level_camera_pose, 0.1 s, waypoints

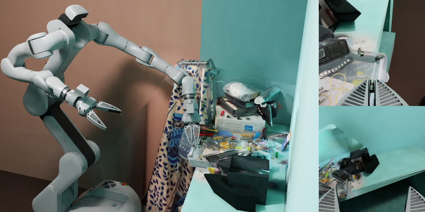R -219 615 1504, 87 38 -31, -43 28 -86, 119. L 180 820 1664, 7 83 -56, -99 12 6, 9. Camera 916, 0 34 94, 100 0 0
R445654626587538469457528414119 L545705666507583444401512506009

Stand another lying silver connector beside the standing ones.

L546700668518578440405529508006
